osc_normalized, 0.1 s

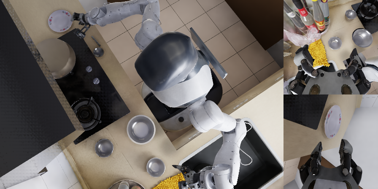R 257 -730 279, 52 -63 -58, 38 -45 81, 58. L 273 430 425, 73 -35 -59, -39 -92 6, 121. Camera 299 158 1574, -11 -16 -98, -84 54 0

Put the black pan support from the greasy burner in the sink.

[0.000, 0.000, 0.000, 0.000, 0.000, 0.000, 0.03, 0.105, -0.079, -0.012, -0.075, 0.010, -0.019, -1.00]
